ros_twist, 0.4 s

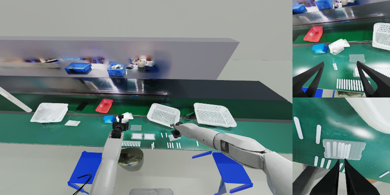R 558 -244 47, -1 -1 -100, 31 -95 0, 13. L 604 280 250, 79 7 -61, -1 -99 -12, 89. Base. Camera 157 59 1014, 71 0 -70, 0 -100 0

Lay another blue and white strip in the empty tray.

right_twist: {linear: {x: -0.046, y: 0.096, z: 0.023}, angular: {x: -0.01, y: 0.01, z: 0.53}}
right_gripper: {position: 0.063}
left_twist: {linear: {x: 0.000, y: 0.000, z: 0.000}, angular: {x: 0.00, y: 0.00, z: 0.00}}
left_gripper: {position: 0.089}
cmd_vel: {linear: {x: 0.000, y: 0.000}, angular: {z: 0.000}}
